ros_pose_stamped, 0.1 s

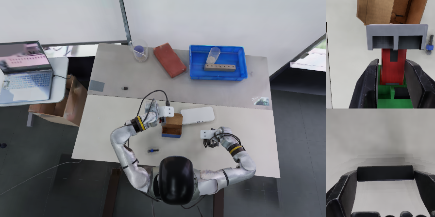R 217 -228 27, -9 17 -98, 99 -4 -9, 63. L 290 76 195, 1 -12 -99, -99 -12 0, 26. Camera 43 50 1084, 32 0 -95, 3 -100 1
right_pose: {position: {x: 0.2169, y: -0.2276, z: 0.0275}, orientation: {x: -0.721, y: -0.687, z: -0.027, w: 0.091}}
right_gripper: {position: 0.0633}
left_pose: {position: {x: 0.2898, y: 0.0764, z: 0.1949}, orientation: {x: 0.747, y: -0.663, z: 0.044, w: 0.039}}
left_gripper: {position: 0.0259}

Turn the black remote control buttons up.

right_pose: {position: {x: 0.2240, y: -0.2311, z: 0.0297}, orientation: {x: -0.737, y: -0.675, z: 0.013, w: 0.044}}
right_gripper: {position: 0.0225}
left_pose: {position: {x: 0.2751, y: 0.0394, z: 0.1930}, orientation: {x: 0.720, y: -0.691, z: 0.046, w: 0.047}}
left_gripper: {position: 0.0000}
